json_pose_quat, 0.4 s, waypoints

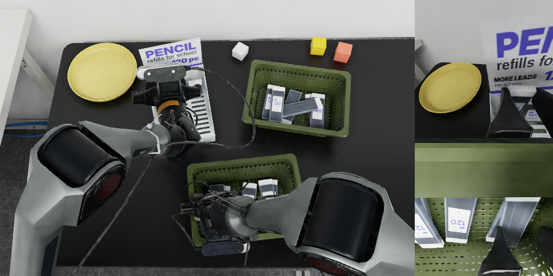R 214 7 32, 35 2 -94, -6 100 0, 43. L 482 117 136, 90 21 -39, 17 -98 -14, 31. Camera -3 0 847, 42 2 -91, -2 -100 -4
{"right": {"position": [0.214, 0.007, 0.032], "rotation": [0.179, -0.028, 0.983, 0.007], "gripper": 0.043}, "left": {"position": [0.482, 0.117, 0.136], "rotation": [0.103, -0.832, -0.032, -0.544], "gripper": 0.031}}

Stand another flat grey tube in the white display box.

{"right": {"position": [0.212, 0.001, 0.034], "rotation": [0.172, -0.025, 0.985, 0.000]}, "left": {"position": [0.481, 0.116, 0.136], "rotation": [0.108, -0.831, -0.029, -0.545], "gripper": 0.020}}
